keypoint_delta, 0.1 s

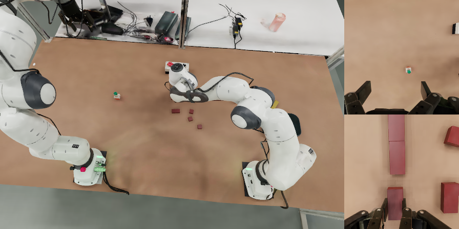R 37 1153 622, 0 100 0, 1 0 -100, 27. L -445 695 761, 8 100 -1, 99 -8 -11, 88. Camera 1178, 1 92 39, 100 -2 0

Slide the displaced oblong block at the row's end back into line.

R502502497500500472499500526
